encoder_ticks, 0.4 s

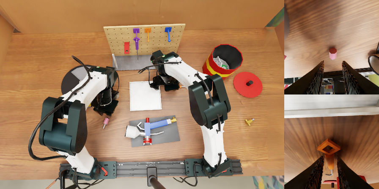R joints 24 132 98 -65 20 -65, 387 -140 16, 0 -37 -93, 100 1 0, 28. L joints -13 111 72 -75 -3 6, 238 200 56, -39 13 -91, -34 -94 1, 36. Camera 68 26 801, 34 0 -94, -3 -100 -1
2324,3551,3162,1311,2272,1307,28,1896,3309,2864,1194,2018,2116,36

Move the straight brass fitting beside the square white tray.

2319,3547,3150,1315,2269,1299,27,1896,3309,2864,1194,2018,2116,37
